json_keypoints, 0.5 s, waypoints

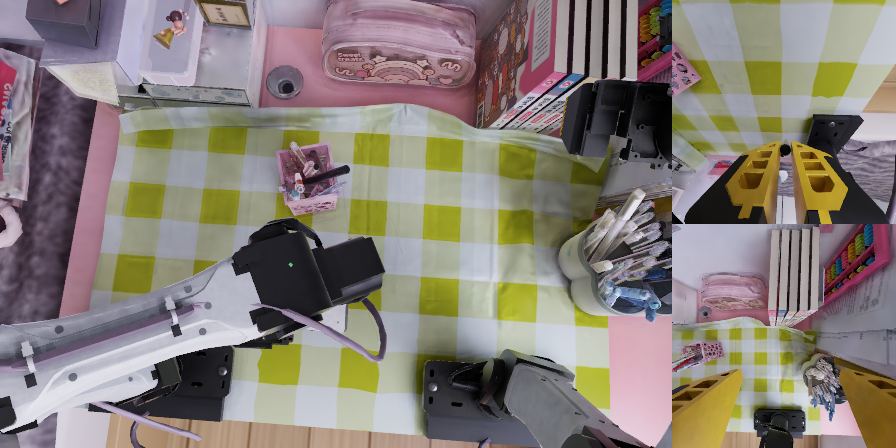R 272 -272 319, 47 2 -88, 1 -100 -2, 94. L 88 91 114, 1 24 -97, -100 -3 -1, 9. Camera 49 -8 801, 21 2 -98, 7 -100 0
{"right": {"points": [214.7, -274.5, 424.2, 271.3, -215.4, 319.5, 271.9, -329.4, 317.6]}, "left": {"points": [87.4, 62.3, 230.2, 73.9, 91.1, 113.6, 102.8, 91.8, 114.0]}}

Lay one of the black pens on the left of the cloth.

{"right": {"points": [214.7, -274.5, 424.3, 271.3, -215.4, 319.7, 271.9, -329.4, 317.8]}, "left": {"points": [84.9, 48.8, 171.3, 73.4, 83.4, 56.4, 95.8, 83.3, 56.4]}}
